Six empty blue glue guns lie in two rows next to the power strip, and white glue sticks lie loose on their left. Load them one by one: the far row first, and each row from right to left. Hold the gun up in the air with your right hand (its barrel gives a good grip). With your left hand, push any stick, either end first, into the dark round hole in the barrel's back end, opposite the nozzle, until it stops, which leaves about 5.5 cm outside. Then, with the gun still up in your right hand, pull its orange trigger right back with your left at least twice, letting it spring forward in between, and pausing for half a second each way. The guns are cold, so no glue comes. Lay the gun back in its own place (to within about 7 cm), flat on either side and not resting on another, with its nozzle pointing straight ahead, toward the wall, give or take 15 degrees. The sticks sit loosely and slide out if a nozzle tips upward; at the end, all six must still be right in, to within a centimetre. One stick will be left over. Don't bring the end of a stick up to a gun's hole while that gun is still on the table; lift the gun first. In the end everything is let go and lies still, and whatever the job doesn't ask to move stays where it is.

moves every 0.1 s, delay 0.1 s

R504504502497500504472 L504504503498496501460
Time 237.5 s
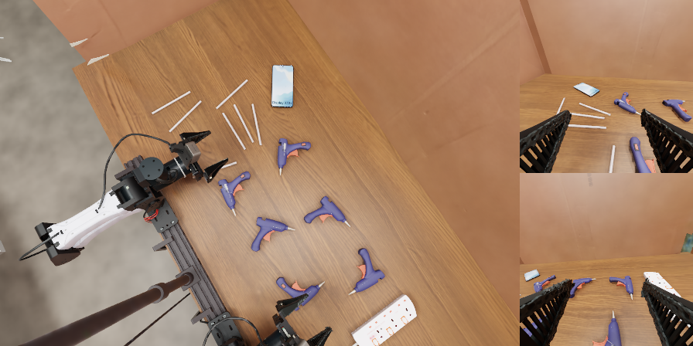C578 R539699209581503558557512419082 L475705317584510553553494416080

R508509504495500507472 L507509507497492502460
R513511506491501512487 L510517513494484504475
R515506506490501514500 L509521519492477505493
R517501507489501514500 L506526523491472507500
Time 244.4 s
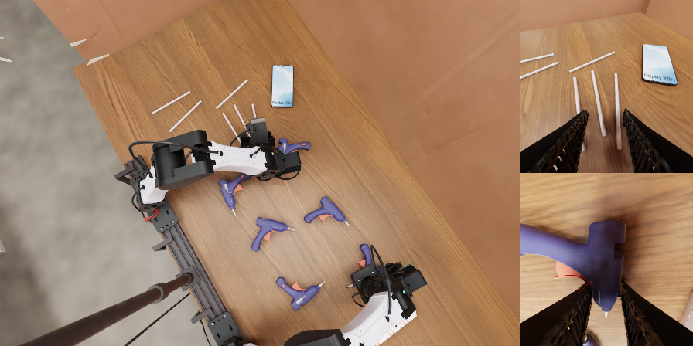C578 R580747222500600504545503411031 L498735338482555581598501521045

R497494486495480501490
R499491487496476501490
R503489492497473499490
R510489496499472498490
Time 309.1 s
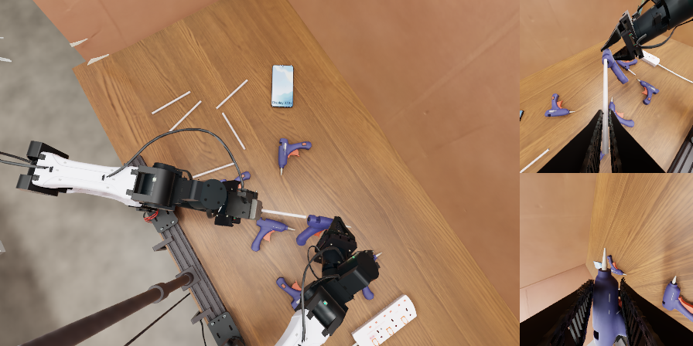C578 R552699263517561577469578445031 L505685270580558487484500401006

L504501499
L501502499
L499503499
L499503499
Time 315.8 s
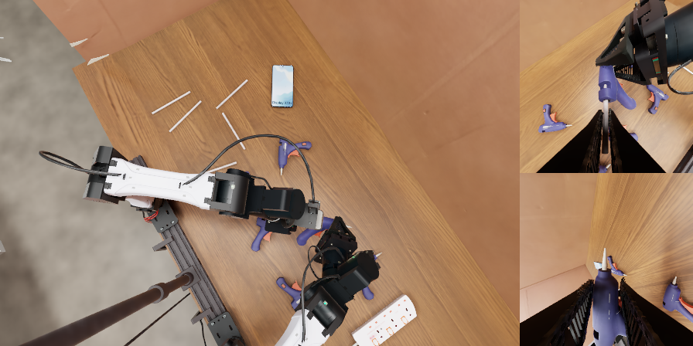C578 R552699263517561577469578445031 L531689266563577488481500402006

L503502501
L503502501
L503502501
L503502501
L503502501
L502502500
R498500501 L502502500
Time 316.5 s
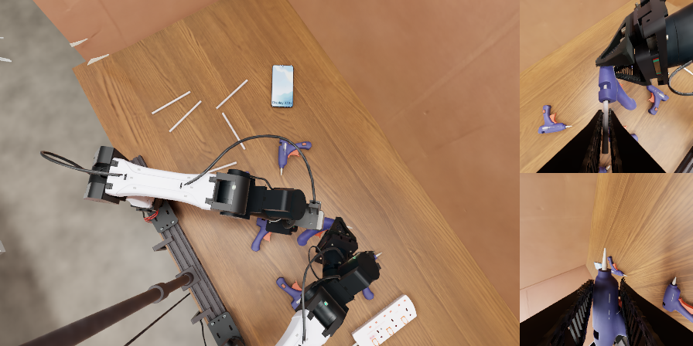C578 R553699262518561577469578445031 L531689266563577487481500402006

R498500501
hold
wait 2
L500501500500500500530
L500501500500500500530
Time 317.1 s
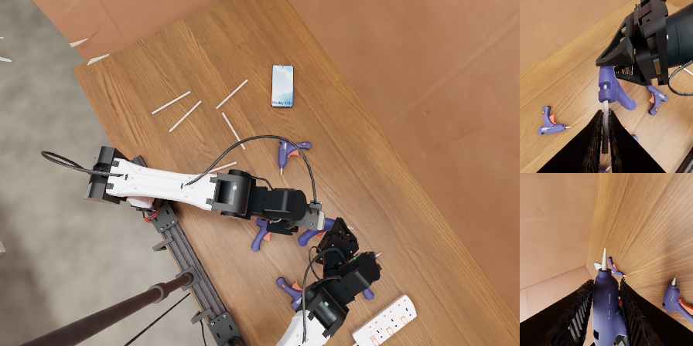C578 R552699263517561578469578446031 L532690266563576488481500402027

L498500500500500501516
L497499500
L498498500
L498498500
L494486500499501500520
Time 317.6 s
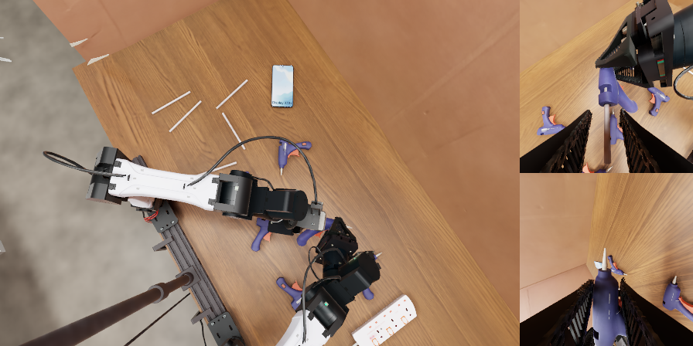C578 R552699263516561578469578446031 L532690266563577488481500402036

L491473501497502499520
R500500500500499499490 L493471505491506496510
R498499500501497499490 L494474510484510493500
R491497502505490498490 L488484511479513491500
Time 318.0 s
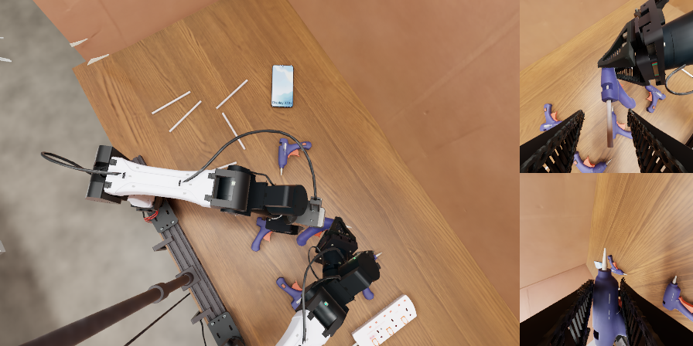C578 R552699263516561578469578446031 L531685270563576483481494402056

R485496504509484498490 L481494505477516489500
R480495505511479498490 L472507499476518490500
R475499504511476499490 L470512497476519490500
R475500502511475499490 L470515492476519489526
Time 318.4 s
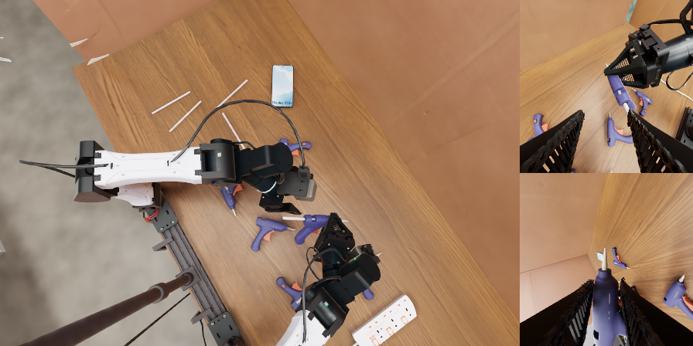C578 R547695266504553585481584449031 L528685277571560463471477407056

R475502502512475499490 L469517488477520488526
R475504503512474499490 L471520476477521487513
R476506502511476500490 L474520469479520488500
R482507500508481501490 L476516470483516494500
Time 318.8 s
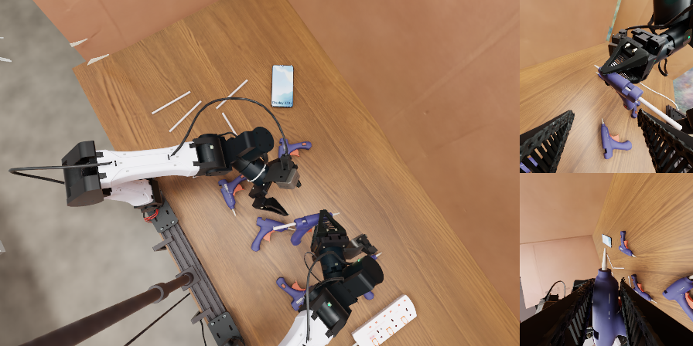C578 R541693268485543589495590456031 L524691275573537443452468418082

R485504499508484501490 L478515474485514496500
R488503499507485500490 L483513477487513495500
R490501500507487500490 L484517479488512498500
R493499501507488500490 L485523481489511502500
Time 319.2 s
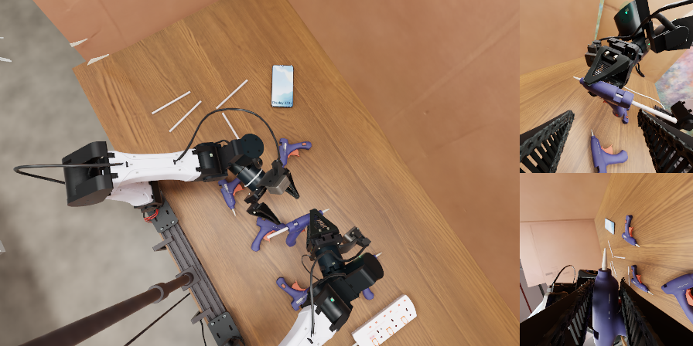C578 R536695268472538588501592461031 L522692270571522433441467427082

R497497501507491499490 L486520485491508503500
R498497501506492500490 L487518486492508503500
R498498500505493500490 L489517486493508502500
R498498500505493500490 L489520486494508502500
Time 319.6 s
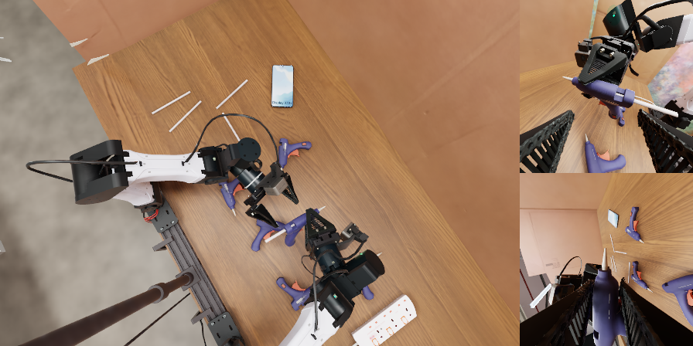C578 R534694268466535587505593465031 L522694268568514428436465432082

R498498500505493500490 L489521486494508503500
R498499501505493501490 L489520487494508503500
R499499501505495501490 L489517489495507504500
R500500500504497501490 L488515491496505505500
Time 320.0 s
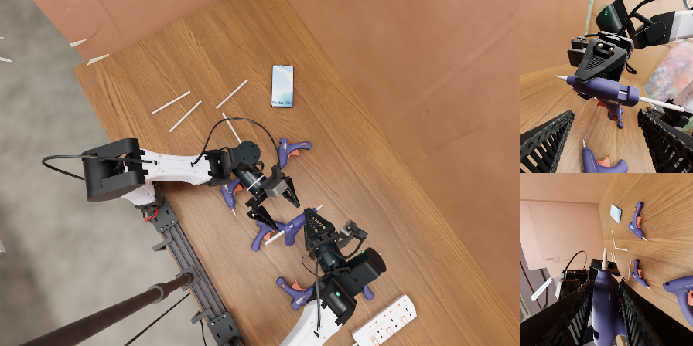C578 R533693269462533587507594468031 L522697266566511426433464435082

R501500500503498501490 L488511491498505504500
R501501499502498502490 L488510492498504503500
R501502499502498502490 L489510492498504503500
R501501499502498502490 L489510492499504503500
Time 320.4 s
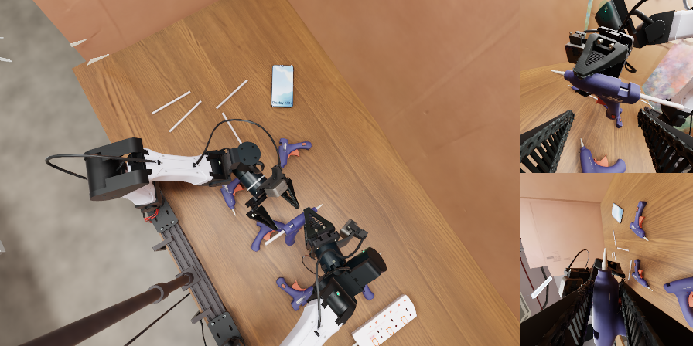C578 R533693269462532587508595469031 L521698266565511425433462436082

R501502499 L492507494499503502500
R502501499 L495504497
R502500499 L497503498
hold
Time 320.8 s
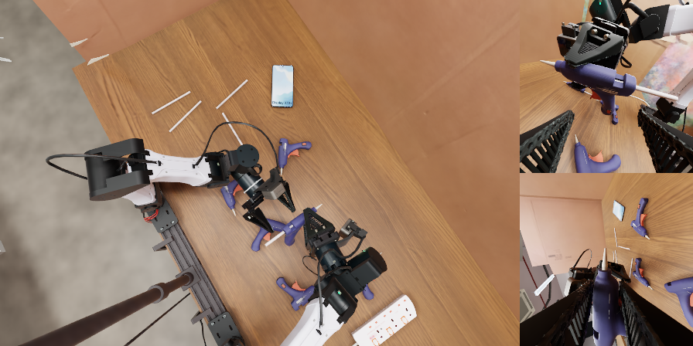C578 R533693269460530586506595470031 L519699264563511423432460439082

hold
hold
hold
L505502495499500501500
L510503488498499502500
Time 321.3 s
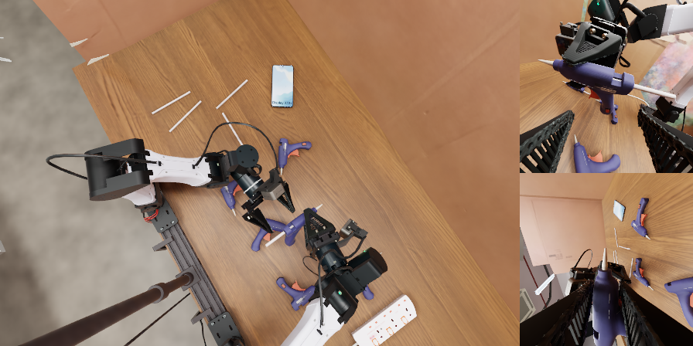C578 R533693268460530586507595470031 L519699263562510423431461439082

L515505484497498503500
L518504487497496504500
L519503491498495504500
L519498495498495502500
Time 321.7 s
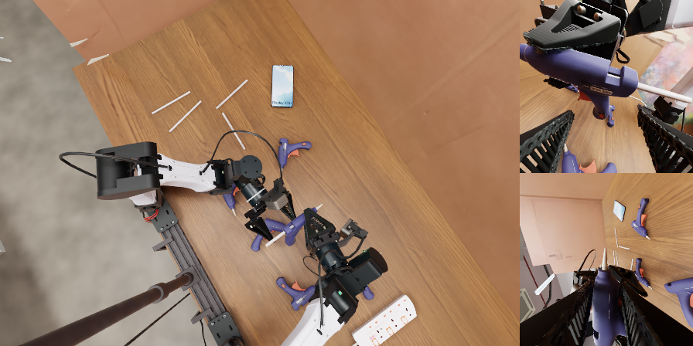C578 R533693269460530586507595470031 L521703257560511421432455442082

L518493498499495499500
L518491500499495498500
L517492499499495498500
L518492498499496499500
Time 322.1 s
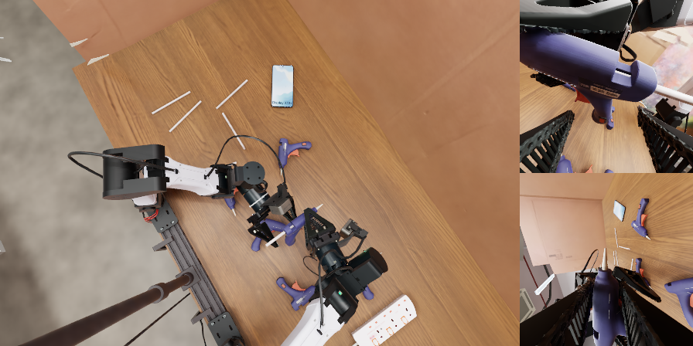C578 R533693269460530586507595470031 L523704254561511422433454442082

L517493498499496499500
L518492498500496499500
L516492500500496498500
L514491502500496498500
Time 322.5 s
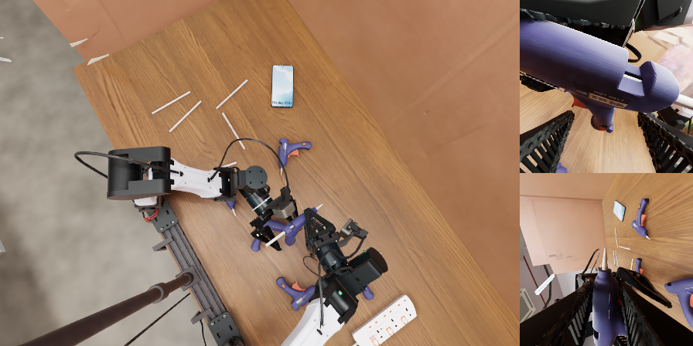C578 R533693269460530586507595470031 L525704252561511422434453442082

L512492503500496498500
L512491504500496498500
L511491503500497498500
L511491504500497497500
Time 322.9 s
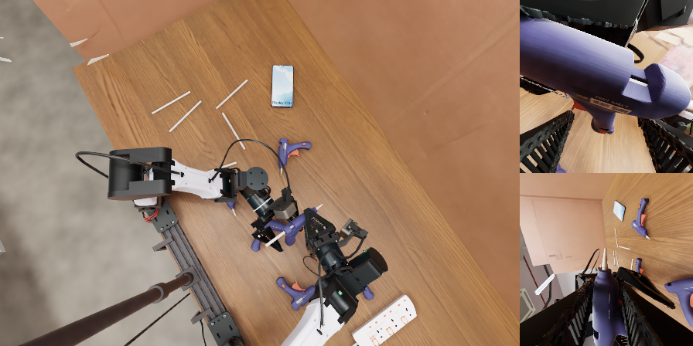C578 R533693269460530586507595470031 L526704253562511422434453441082

L509493503500497498500
L506496502500498499460
L503498501500499499460
L501499500500500500460
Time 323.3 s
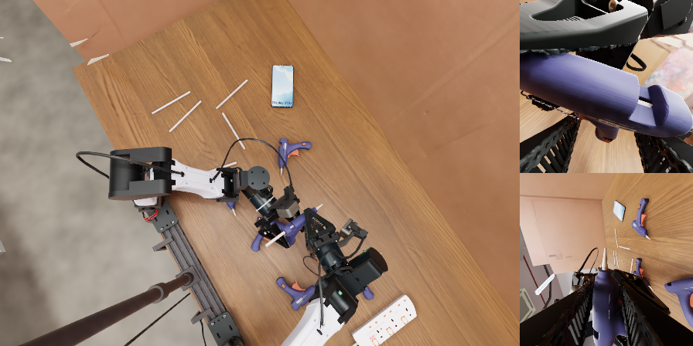C578 R533693268459530586506595470031 L528703254565511425436453439043

L499497499500502499474
L499497500500501499485
L500498501501500498490
L500498500501500499490
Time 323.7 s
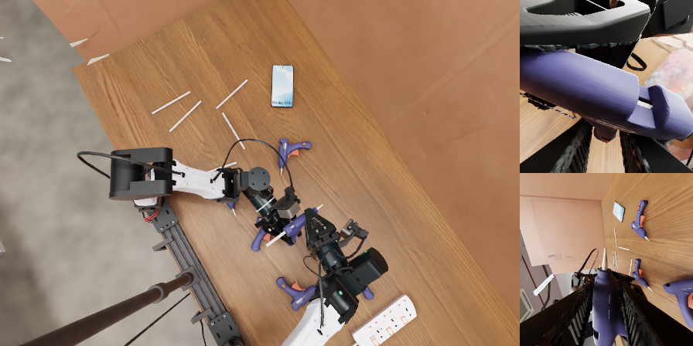C578 R533693268460531587508595470031 L528703253564510424436453440028

L500498501501500499490
L500498501
L500498500
L499498500
L499498500
L499498500
L499498500
L499498500500500499540
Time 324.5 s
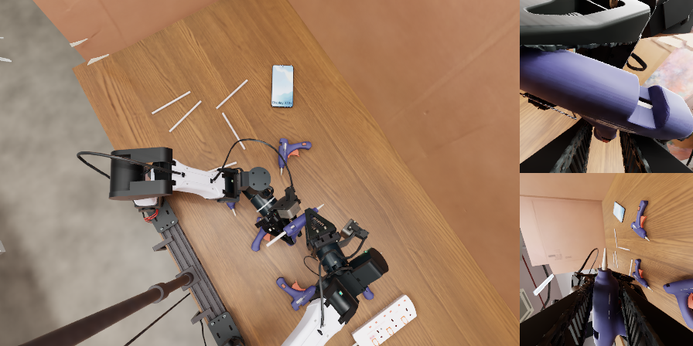C578 R534693268460530587508595470031 L528703253564511424436453440028

L499498500500500498540
L499499500500500499528
L499499500499500501506
hold
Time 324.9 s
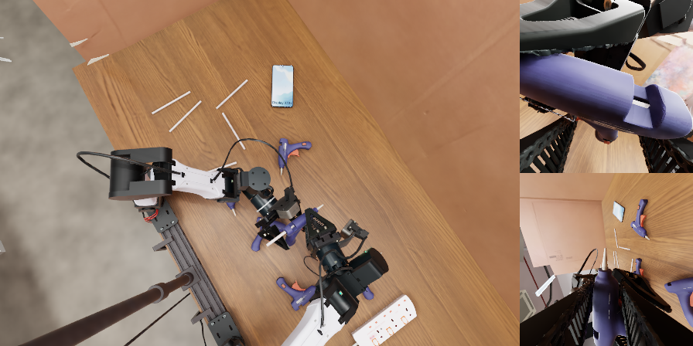C578 R534693268460530587506595469031 L528702253564510424434456439072

hold
hold
hold
L499502500
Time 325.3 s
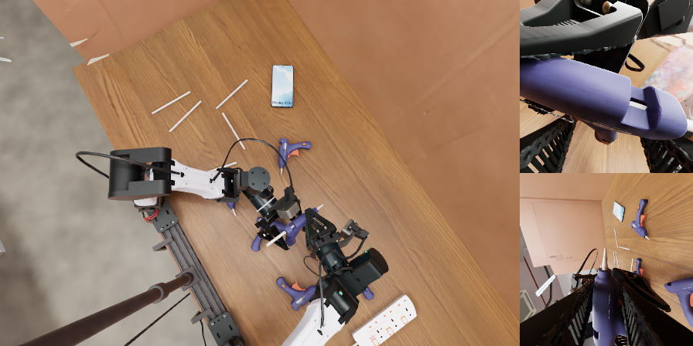C578 R534693268460530587506595470031 L528702253564510424434455439072

hold
hold
hold
L499501500500500500460
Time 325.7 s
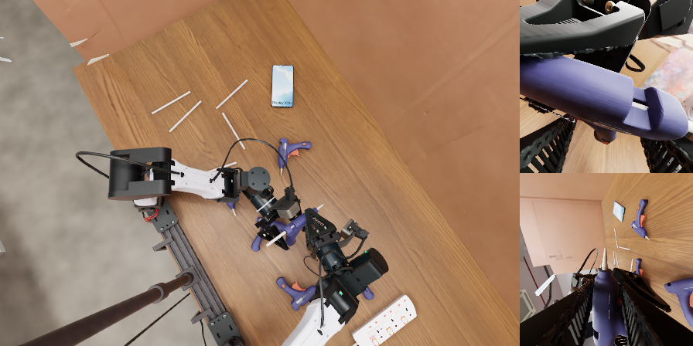C578 R533693268460530587506595470031 L528702253564510424435454439062

L499501500500500500460
L499500499500501499466
L500501499500500499484
L500501500500500500489
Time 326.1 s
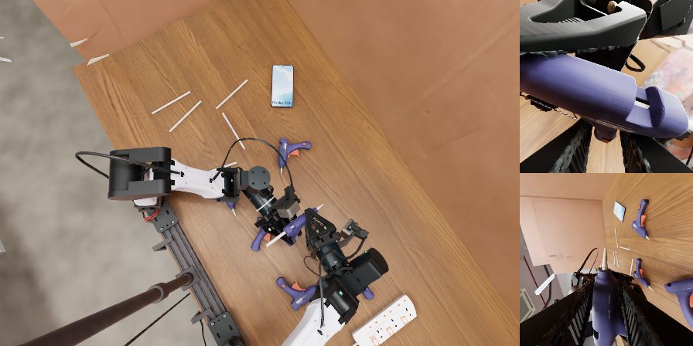C578 R533693268460530587507595470031 L528702253564510423435453440029

L500501500500500500490
L501501500500500500490
L500501500
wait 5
L500501500501500500540
L500501500501500500540
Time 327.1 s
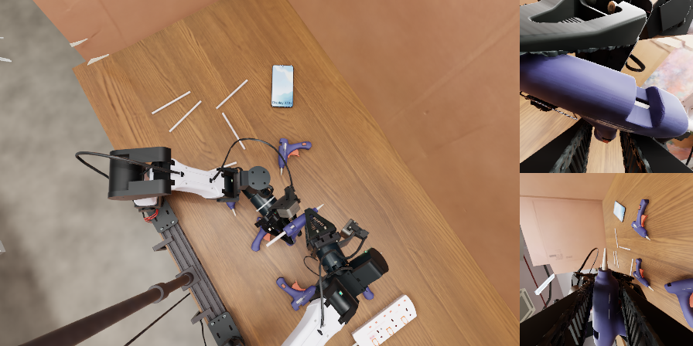C578 R533693268460530587507595470031 L528702253564510423435454440044

L500502500501500500528
L500502500500500500506
hold
L500503500
